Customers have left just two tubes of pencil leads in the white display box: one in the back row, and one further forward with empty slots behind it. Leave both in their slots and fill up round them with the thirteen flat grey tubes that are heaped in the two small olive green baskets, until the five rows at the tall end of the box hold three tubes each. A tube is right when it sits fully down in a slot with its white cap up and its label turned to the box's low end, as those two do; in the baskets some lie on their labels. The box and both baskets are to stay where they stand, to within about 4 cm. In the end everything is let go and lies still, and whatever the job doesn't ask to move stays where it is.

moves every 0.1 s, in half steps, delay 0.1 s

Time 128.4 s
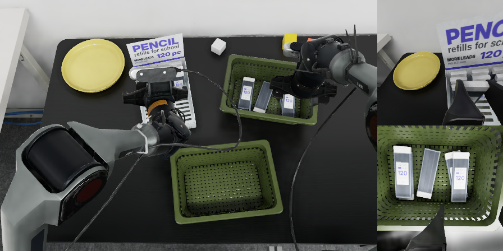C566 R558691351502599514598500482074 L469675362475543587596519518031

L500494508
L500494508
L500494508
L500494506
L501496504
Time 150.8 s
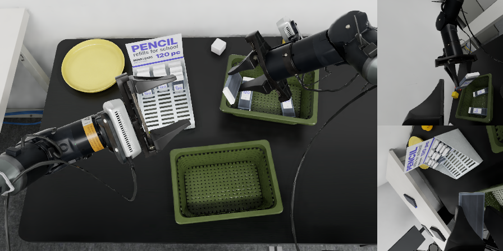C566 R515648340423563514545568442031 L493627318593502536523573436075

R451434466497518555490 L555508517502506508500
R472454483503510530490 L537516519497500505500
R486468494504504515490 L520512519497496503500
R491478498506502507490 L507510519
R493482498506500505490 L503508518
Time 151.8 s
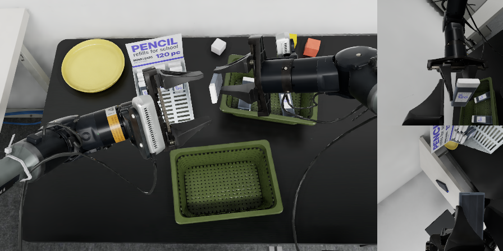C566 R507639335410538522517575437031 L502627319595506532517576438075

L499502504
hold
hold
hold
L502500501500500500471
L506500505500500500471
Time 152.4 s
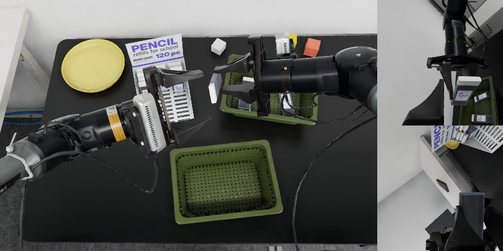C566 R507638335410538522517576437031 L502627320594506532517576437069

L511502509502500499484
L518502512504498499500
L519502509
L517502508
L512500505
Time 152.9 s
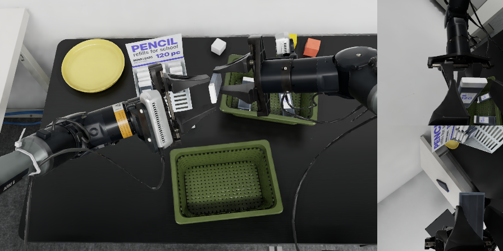C566 R507638335410538522517576437031 L504628322594505534518577438047

L507500502
L504500499502500499476
L501500498502500499476
L501500498502500499488
L501498498502500499492
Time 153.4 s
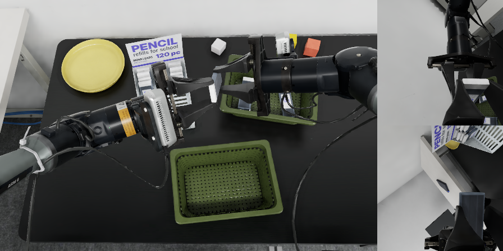C566 R507638335410538522517576437031 L505628323594505534518577439031

L501500498502500499492
L501500498499500498492
hold
hold
R500500500498500501516
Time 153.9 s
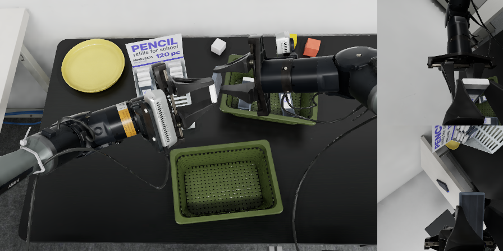C566 R507638335410538522517576438031 L505628323594505534518577439031

R500500500498500501516
R500500500500500500509
hold
hold
hold
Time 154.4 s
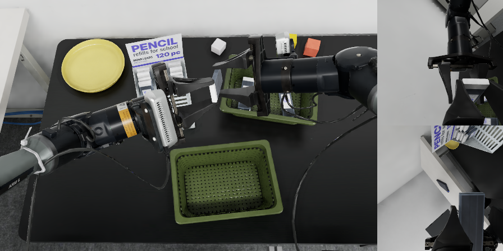C566 R507638335410538522516576437046 L505628323594504534519577439031

R510498499
R520494496501498498500 L498500501499498498490
R535510500499492484500 L495506512491486490490
R552528506500486471500 L493510521483474484490
R556570530503478445500 L482524538475456478490
R554608551504472426500 L471534550470444475490
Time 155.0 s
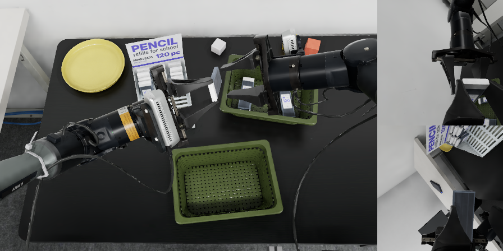C566 R512640335413547517528574439046 L505629324591501542529572436031

R552636566506470411529 L461546559469434478490
R552646570508470406529 L456550563470432482490
R549646575514470404516 L451550562473430485490
R551644583520472405500 L449552561474428489490
R550636588526472409500 L448552557472426489490
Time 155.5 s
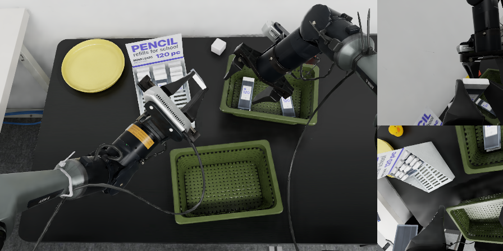C566 R521664345448585504574547452074 L499637334567501574562553443031

R547626591529472413500 L448546557474426489490
R535594577528478432500 L448544552473424485490
R525566564525482449500 L449546548470422482490
R513532544518490474500 L451550541464420477490
R507510531513496488500 L453554539461420472490
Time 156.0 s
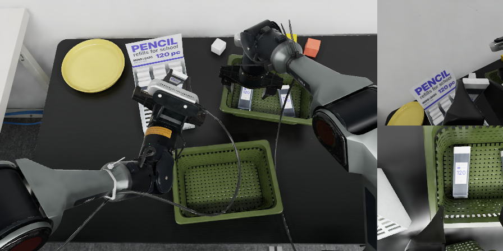C566 R529690358501599511597501476075 L487650346514518597591536480031

R503500524510500497500 L465562537463432471490
R499496519508500500500 L476570538467444472490
R499498517506500500500 L486566544477464479490
R499498517506500500500 L490558551486480487490
R498500513 L494546552492494494490
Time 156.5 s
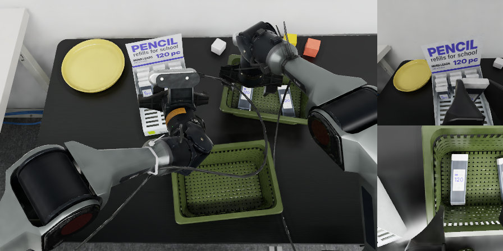C566 R529690360504599514597499477075 L481664354477539589597520516031

R498500509 L498538551
L501532546
L503524545
L507516538501506498490
L507510531
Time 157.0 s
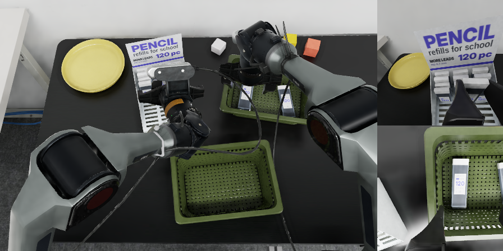C566 R529690361504599516597499477075 L478674362474543587596520519031

L509502523
L509498516
L510494514
L510492512
L510492512
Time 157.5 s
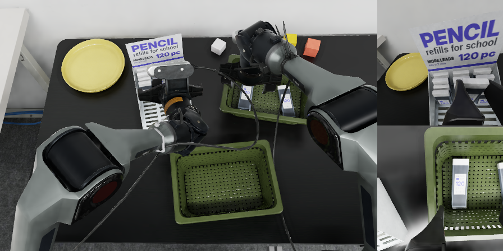C566 R529690361504599516597499477075 L478676364474543587596520518031

L510492512
L509492508
L506494505
L503496503
hold
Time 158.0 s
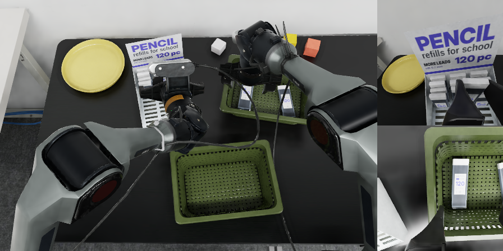C566 R529690361504599516597499477075 L479675365477543587597519516031

hold
hold
hold
R500514500501500502473 L498502501
R500528500502500501473 L498504501
R499554498503500503486 L495510504
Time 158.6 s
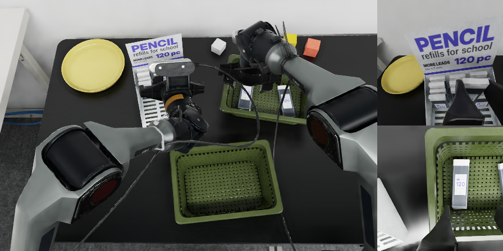C566 R529691362504599517597500478055 L479675365477543587597519516031

R502576493 L491516505
R505578490 L489522505498500501490
R505570490 L488526503
R506550492 L490524501
R504536493 L491522498
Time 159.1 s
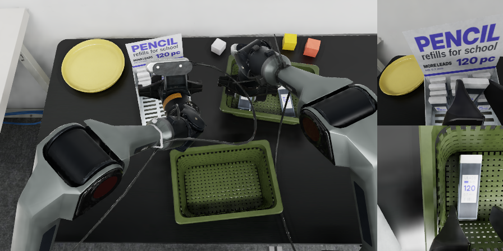C566 R529704361503598518597502478048 L478676367477542588597518516031

R504528493 L493520498
R505526494 L495520497498500501490
R505522494 L498520499
R503520495 L499518498499500498490
R503516497 L499516498
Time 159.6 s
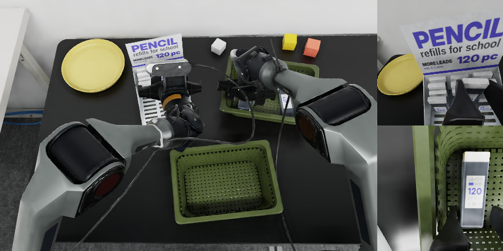C566 R529708361502598518597502478048 L478678367478542588597517516031

R503512497500500500500 L502512499501500496490
R502506499 L500510500
L499510498
R503504495 L498512499
R503504495 L498512499
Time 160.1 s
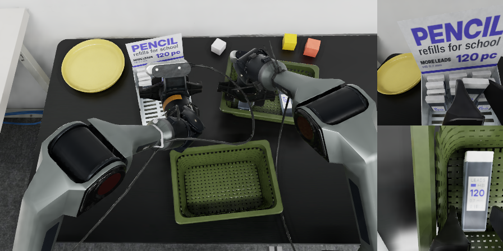C566 R529709362502598519597502478048 L478679368479542588598514517031

R505504494 L498514499
R505504494 L495518497
R503502495 L495518497
L494520495
L494520495
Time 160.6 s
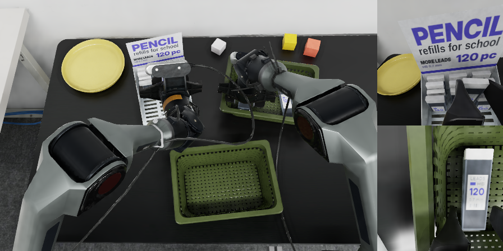C566 R529710361502598518597502478048 L478679368479541589598514516031

L494518495
L494520495
L494520495
L494518495
L494518495
L494516495
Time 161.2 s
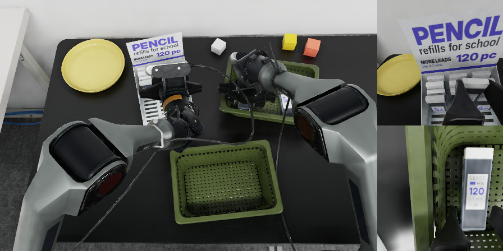C566 R529710361503598518597502478048 L478679368479541589598513516031

L494516495
L496514495
L496514495
L496514495
L496514495
L496514495
L496514495
L497514497
L497514497
L496512495
L496514495
L497512497
L497512497
L498510499
L498510499
L499508498
L499506498
L499500498
L499496498
L499488498
L499482498
L498476499
L501462502
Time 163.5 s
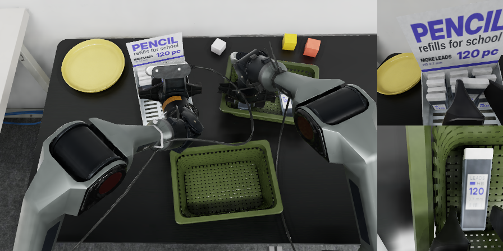C566 R529710361503598518597502478048 L478680368479543588598516515031

L502456501
L502454501505498494490
L505450494505498496490
L507446488505498496490
L510438478508498498490
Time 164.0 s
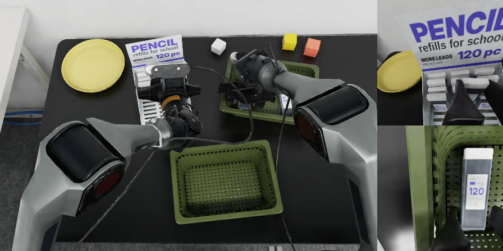C566 R529710361503598518597502478048 L477680367478545587597517515031

L513432471508498498490
L517424466510500499490
L519420463510500499490
L519420465512500499490
L516420470512498499490
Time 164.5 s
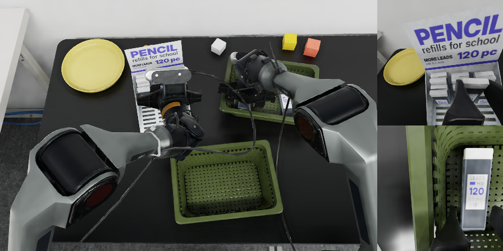C566 R529710361503598518597502478048 L477678361478547585597519515031

L510430485512498499490
L508442498512498497490
L504456515512498497490
L501468527512498497490
L500476537512498497490
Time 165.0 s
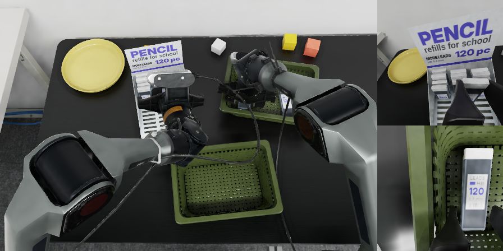C566 R529710361503598518597502478048 L478675357477547585597521515031

L503480545511498495490
L508474543513500494490
L511470538513500494490
L513462530513502494490
L513458523512502492490
